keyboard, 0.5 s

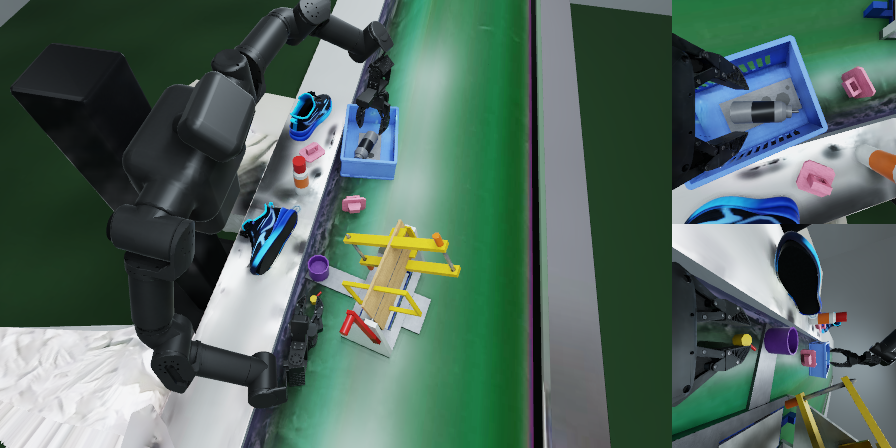R -81 1212 453, 9 38 92, 99 1 -11, 36. L 122 1116 1085, -9 98 -19, -87 1 48, 76. Camera 1197, -1 86 52, 100 1 0

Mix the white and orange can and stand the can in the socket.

R> a5 r21 s24
